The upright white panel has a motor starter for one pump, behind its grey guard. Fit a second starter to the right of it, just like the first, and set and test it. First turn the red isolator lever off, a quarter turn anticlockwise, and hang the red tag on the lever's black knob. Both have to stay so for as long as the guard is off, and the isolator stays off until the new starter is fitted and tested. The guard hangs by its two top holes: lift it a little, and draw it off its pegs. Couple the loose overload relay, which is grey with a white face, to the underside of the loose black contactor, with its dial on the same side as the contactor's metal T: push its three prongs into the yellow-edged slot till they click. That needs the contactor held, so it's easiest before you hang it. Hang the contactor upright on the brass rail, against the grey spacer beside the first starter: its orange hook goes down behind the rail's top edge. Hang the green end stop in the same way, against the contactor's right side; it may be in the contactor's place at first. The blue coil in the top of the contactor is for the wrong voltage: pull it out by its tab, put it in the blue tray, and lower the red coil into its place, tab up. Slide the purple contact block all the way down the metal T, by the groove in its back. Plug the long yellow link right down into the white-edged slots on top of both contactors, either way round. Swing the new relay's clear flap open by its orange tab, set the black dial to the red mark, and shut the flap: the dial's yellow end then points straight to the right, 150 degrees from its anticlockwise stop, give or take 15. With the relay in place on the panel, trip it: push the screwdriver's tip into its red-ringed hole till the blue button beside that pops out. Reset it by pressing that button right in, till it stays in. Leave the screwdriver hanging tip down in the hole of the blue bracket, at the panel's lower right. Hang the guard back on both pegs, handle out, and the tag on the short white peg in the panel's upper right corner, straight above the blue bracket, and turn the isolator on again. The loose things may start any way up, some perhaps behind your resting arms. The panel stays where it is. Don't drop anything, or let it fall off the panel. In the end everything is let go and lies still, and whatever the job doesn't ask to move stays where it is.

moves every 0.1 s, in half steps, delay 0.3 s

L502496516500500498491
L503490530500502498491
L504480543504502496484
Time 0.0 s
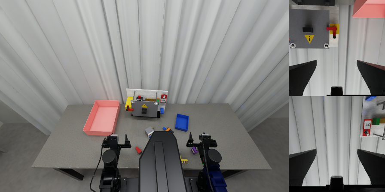C546 R582683341504512599400500504084 L458680342505516599400503505084

L503470549508502497489
L506472555509502495483
L508474559509502495488
L507480565509502495481
L505484571509502495487
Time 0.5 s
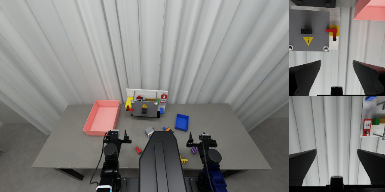C546 R582683341504512599400500504084 L459680352507519598400506506059

L506490575507502495481
L508494575507502495487
L507498551506502497493
L507504551506502497500
L506512557504502496500
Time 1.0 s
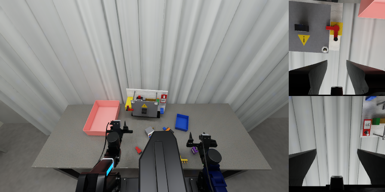C546 R582683341504512599400500504084 L461680368509518598401509507033

L508516559
L507516547502502496500
L506516537
L505516529502502496500
L504514522
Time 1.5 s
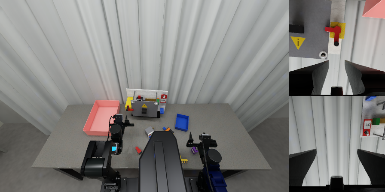C546 R582683341504512599400500504084 L462684380510516598401511508032

L504512519
L504510517
L505510515500502498500
L503510512
L503512512
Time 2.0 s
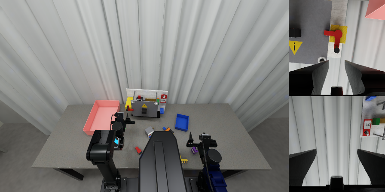C546 R582683341504512599400500504084 L463687386511515598401512509032

L503510510
L501506506
L502504502
L502504500
L502504500
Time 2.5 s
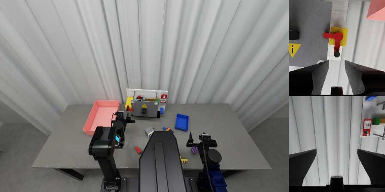C546 R582683341504512599400500504084 L463688388511515598401513509032

L502504500
L502506500
L502504500
hold
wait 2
L502502516
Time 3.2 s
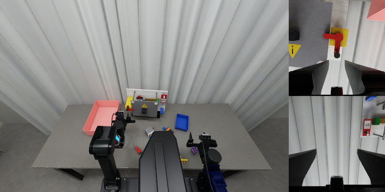C546 R582683341504512599400500504084 L463689388511515598401513509032

L503504530500500498500
L501504526
L502506520
L502506520
L500508520
L500508518
L499506514
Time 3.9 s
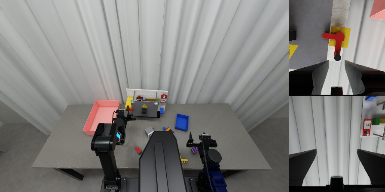C546 R582683341504512599400500504084 L464689394512514598401514510032

L499506512
L499508514
L498508516
L499506510
L498506502498500500479
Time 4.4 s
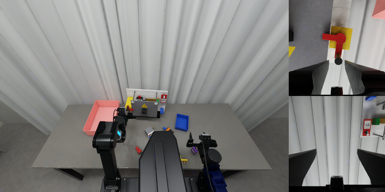C546 R582683341504512599400500504084 L465689398512514598402514511032

L498506500498500500479
L496506500498498500488
L500504500
L500504500
L500504500
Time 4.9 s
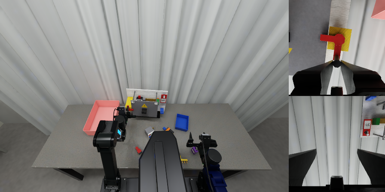C546 R582683341504512599400500504084 L464689399512514598401514510016

L500504500498500500506
L500504500
L500504500
L500504500
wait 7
L498502500498500496500
L496502500499500492500
L494504499498498482500
L492504501497498474500
L488506501496498463500
L486506501494496457500
L484508500495496455500
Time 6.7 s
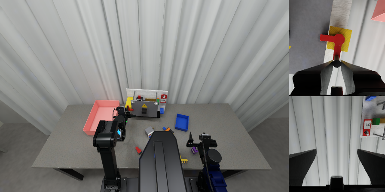C546 R582683341504512599400500504084 L463690399512514598404526508016

L484510502495496455500
L484512500495496453500
L484514500495494455500
L486514501495494455500
L486516501495494455500
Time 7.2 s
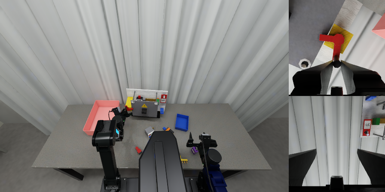C546 R582683341504512599400500504084 L459691400513514598416555503016

L488518499495496455500
L490518499495496455500
L492518499495496455500
L492518499495496455500
L494520497495496455500
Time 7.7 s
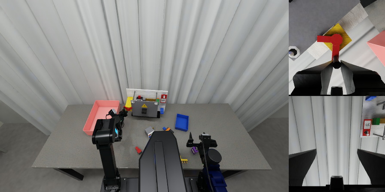C546 R582683341504512599400500504084 L456694400512514598441581496015

L496520498497496455500
L498518498496496457500
L500518498496498459500
L502512498497498472500
L502512496497498474500
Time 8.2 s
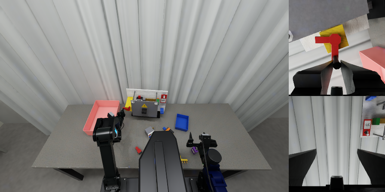C546 R582683341504512599400500504084 L454698401512513598476597490015

L500512496497498472500
L500510498498498478500
L502508496500498484500
L502506496499500490500
L502506496499500492500
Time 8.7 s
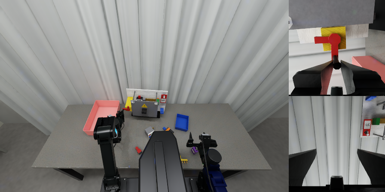C546 R582683341504512599400500504084 L453701401512513598497599488015

L502506496
L500506496
L500506496
L502506496
L502504496500500500515
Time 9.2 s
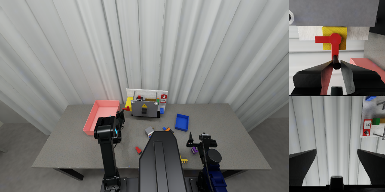C546 R582683341504512599400500504084 L454701401512512599502599488015

L502504498500500502515
L500500500500500502510
L500494502
L500494502
L500494502
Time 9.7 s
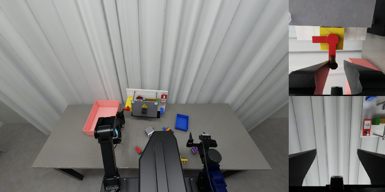C546 R582683341504512599400500504084 L454702400512514598503599486029

L500494502
L500494500
L500494500
L498494502
L498494502
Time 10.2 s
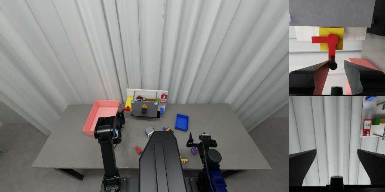C546 R582683341504512599400500504084 L454702400513514598502599486029

L498494502
L498496500
hold
hold
hold
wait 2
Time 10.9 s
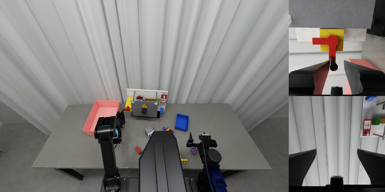C546 R582683341504512599400500504084 L454702400513513598502599486029

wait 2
R493494509496494498500 L499500488
R486488519493488493500 L498502476
R474470536493476489487 L497500470
R465460549491468485487 L497498470
R460458558491462485483 L497500466
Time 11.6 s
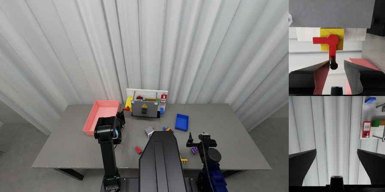C546 R582684342502517599400501502084 L454702398512513598502599486029

R459460562491462485490 L498500462
R469472543495472489494 L499496474
R471476545497474492489 L501494490
R470480555493470491490 L502496498
R473480549495472493494
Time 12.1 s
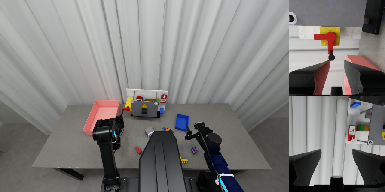C546 R574677354480527594403510476063 L453702390512514598502599486029

R471484549497470494489
R468490559495468493490
R470490553494472495494
R472494553494470497488
R470498561494468499489
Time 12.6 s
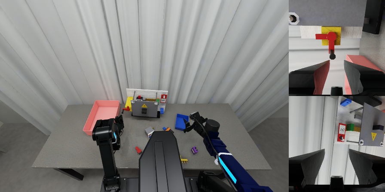C546 R568674367462534586411512456044 L453702390513513598502599487029

R472500559494468499494
R472504557496468500494
R472508561498466502494
R472512559496468504500
R474516560497468506500
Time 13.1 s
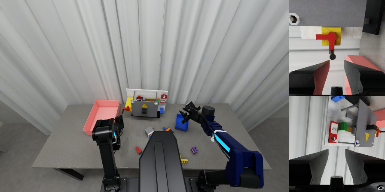C546 R562673384442537572425511435030 L453702390513513598502599487029

R474518562497468506500
R474522558497468508500
R476528556497470510500
R477530552499470512500
R479530544499474512500
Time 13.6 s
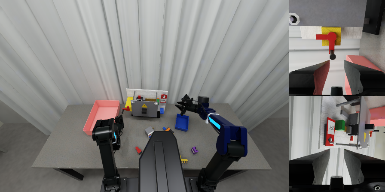C546 R558676399427536559440508421028 L453702390513513598502599487029

R485520527499480508500
R490518521499484508500
R490520519499486508500
R490524517497486508500
R493520513497488508500
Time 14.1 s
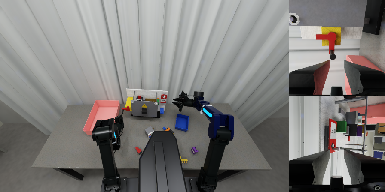C546 R554681409417531546453506412028 L453702390513513598502599487029

R493516511497490508500
R493514509497492506500
R495516510497492506500
R493516507497492506500
R493516507497492506500
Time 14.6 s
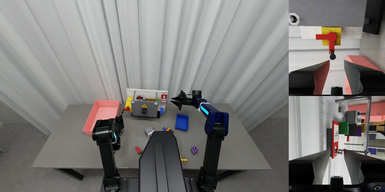C546 R553684414413527540459504409028 L453702390513513598502599487029

R496512502497494506500
R496510498498496504500
R496508498498496504500
R496508498
R496508498
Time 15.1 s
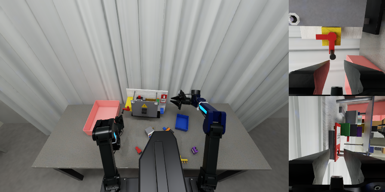C546 R552685415411525538462504408028 L453702390513513598502599487029

R498508498
R498508498
R500504498
hold
hold
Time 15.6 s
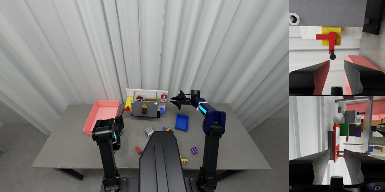C546 R552686415410525536463503407028 L453702390513513598502599487029

R483502506
R471504511498498502500
R471504511
R475506509
R483504512
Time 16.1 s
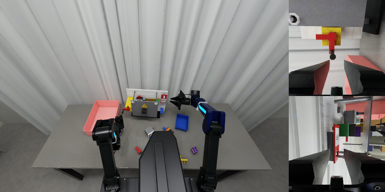C546 R548687416409524535465501406028 L453702390513513598502599487029

R483504512
R483506510
R487506509
R489506509
R487504511
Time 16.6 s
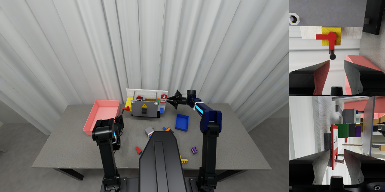C546 R544688417409523534465501406028 L453702390513513598502599487029

R489504511
R493504507500504498472
R497502506500504498472
R500502504500502498485
hold
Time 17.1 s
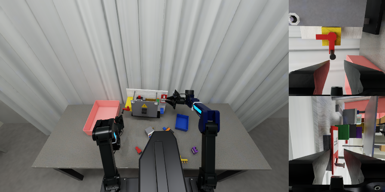C546 R542688418409524534465501406015 L453702390513513598502599487029

hold
hold
hold
hold
hold
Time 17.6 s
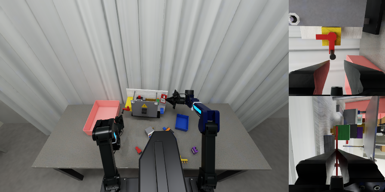C546 R542688419409524535464501407004 L453702390513513598502599487029

hold
R500494500
R500488500
R500484500
R500480498
R501482488
R500486478
R500490484
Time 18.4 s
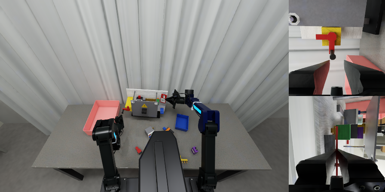C546 R542687419410525535464501407004 L453702390513513598502599487029

R499494486
R498494484
R498494482
R500492484
R500492484
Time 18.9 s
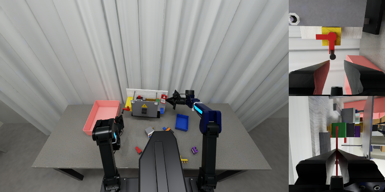C546 R541687415410525535464501407004 L453702390513513598502599487029

R500492484
R499492486
R501492492
R500492498
R500494498
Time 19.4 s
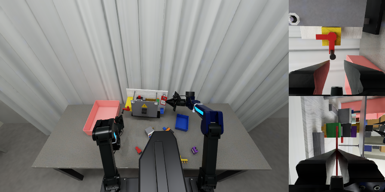C546 R541686411410525535464501407004 L453702390513513598502599487029

R500494498
R500494498
R500494500
R500496500
hold
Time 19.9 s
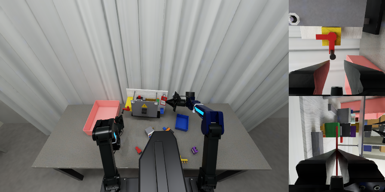C546 R541686411410525535464501407004 L453702390513513598502599487029

hold
R498500480 L512496483499502506500
R496502461 L522492466499504514500
R493508449500500498497 L533488451498506524511
R491514449501500494497 L540488444497508530511
R492516457501500494497 L533492451497506528507
R491526455501498488497 L531498457497506526509
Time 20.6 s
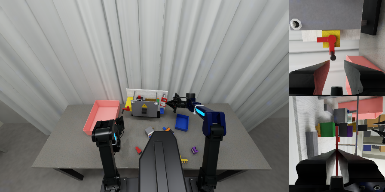C546 R540687403410525535464501407004 L458700382515515598492599486036

R487536446502496484497 L530500459495504526509
R484546436502494482497 L535500457495506528505
R490534457501496486497 L523502472496504520500
R488532459500494484497 L521508476498504520508
R481534450500492482497 L525508472498504522508
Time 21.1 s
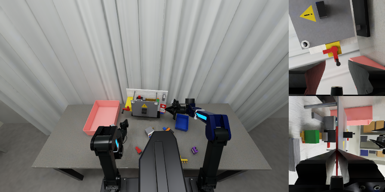C546 R537692392411533533467503406004 L466698372518519596473595486048

R474542435498490478497 L534504467499506526505
R483532454500494484497 L520502478498504520500
R478530460500492482497 L520508480498504522507
R468532455498490478497 L527512477498504524507
R458536441497486474497 L535514471499506528500
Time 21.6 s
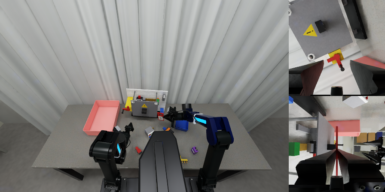C546 R533700379415545527473507404004 L473698366520523595457589488056

R451530447493484473497 L535514475499506530500
R444526456493484473497 L534516477499508532500
R444518462492484475497 L530516481499506530500
R440512474490488479497 L528520483501506528500
R435506483486490480497 L527520487501506526500
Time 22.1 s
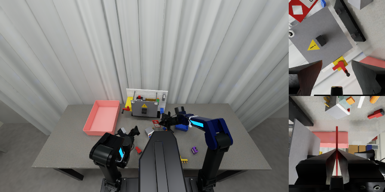C546 R522705369422560517485508401004 L482701360522527594440579491061

R433500489484492482497 L527516489501506526500
R453502489487496487497 L519510494502504518500
R465502490487500491497 L515514495500502516500
R466502495487502493497 L514512497503502514500
R464498496486502495497 L514510497503502514500
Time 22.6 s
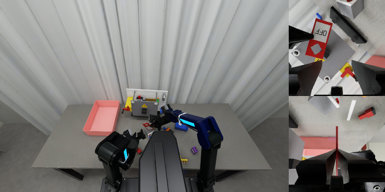C546 R507705365429570505496503400004 L489704357523531592425566497061

R470500495488502497497 L510508497503502512500
R480502496490502497497 L506508499501502510500
R484502496492502497497 L504506498501500508500
R486502499494500497497 L504506498501500506500
R486502499494500497497 L504506498499500506500
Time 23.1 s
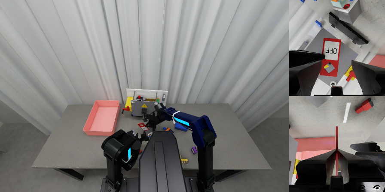C546 R499704365431573500494495400004 L493707356523532592419559500061

R486502499494500497497 L504504498499500506500
R486502497492502497497 L502506496499500506500
R490504497494502497497 L500508498
R496506498 L500506498
R500506498
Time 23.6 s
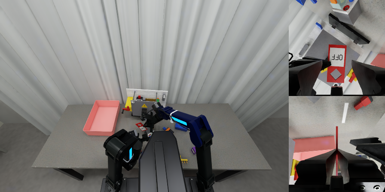C546 R496703365432573498494492401004 L494707356524532592417556502061

R500504500
R500504500
hold
hold
hold
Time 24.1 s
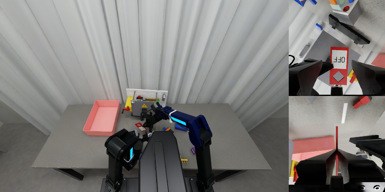C546 R495704365432574498493491401004 L494708356523532592417555502061

hold
L500506516500502504500
L501510526499502506500
L504510524499504506500
L506510519
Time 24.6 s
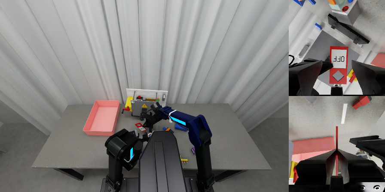C546 R496704364433574498493491401004 L494708357522532592416554501061

L504510517
L505510515
L505508515
L503506510
L503508510
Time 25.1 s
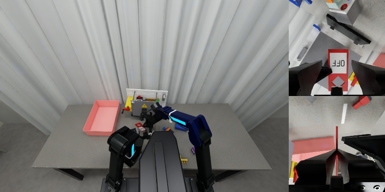C546 R495704364433574498493491401004 L495710362523532592415553502061

L503510510
L503508508
L502504504498502500478
L502504502498502500478
L500504500500500500487
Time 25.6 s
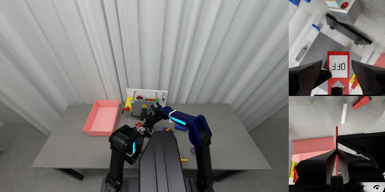C546 R495704364433574498493491401004 L496711365523533592415553502061

L504500500500502500495
L504500500500502500495
L502502498500502500495
L502500498500502500505
hold
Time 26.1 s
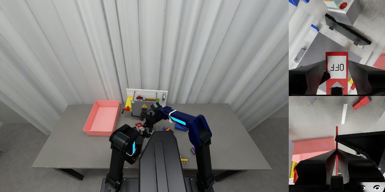C546 R496704365433574498493491401004 L495712365522533592415552502045

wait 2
R500500500500498500514
R500500500500498500512
R500500498500500500509
hold
L496500502
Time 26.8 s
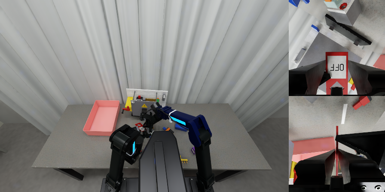C546 R495704365433574498493491401014 L496712365524533591415553504045

L496500502
hold
hold
hold
hold
